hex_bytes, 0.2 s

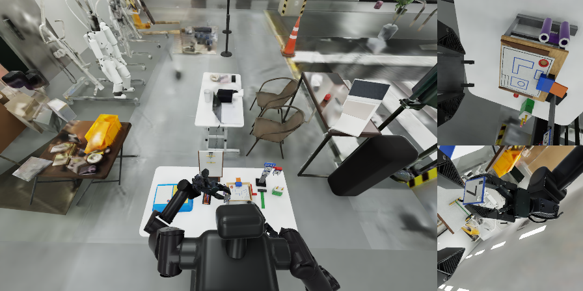R 173 1089 380, -66 -22 71, 59 -74 32, 80. L 74 1121 457, 70 71 -5, 69 -67 28, 56. Camera 1420, 1 79 62, 100 -2 0

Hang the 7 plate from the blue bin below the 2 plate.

7F88078028027F980B38476190987877076D7E2942
